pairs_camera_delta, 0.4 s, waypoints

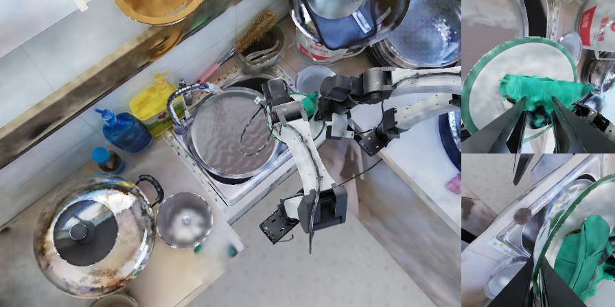R 286 -114 1089, -38 30 87, -92 -2 -39, 7. L 192 -115 1055, 34 -11 93, 63 -71 -31, 37. Camera 1167, 0 -27 -96

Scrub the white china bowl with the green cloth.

R: position x=-2 y=-2 z=-3 rotation rx=+0.1 ry=-0.5 rz=+0.8 grip=-7 | L: position x=-4 y=+7 z=+9 rotation rx=-3.0 ry=-1.4 rz=-0.5 grip=-37
